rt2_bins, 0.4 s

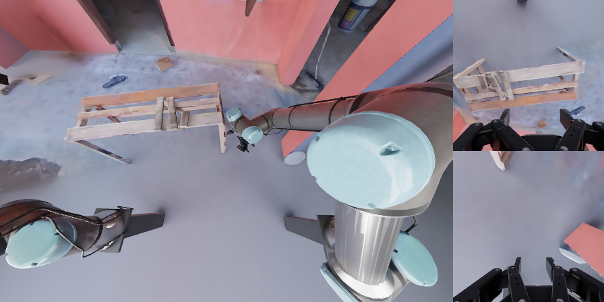R 456 -158 323, -13 -39 -91, 69 -70 20, 48. L 367 564 861, 49 0 -87, -1 100 0, 88. Camera 104 -18 1069, 40 2 -92, 3 -100 -1

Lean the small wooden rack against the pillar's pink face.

0 134 199 177 157 92 112 86 128 128 128 128 128 128 0
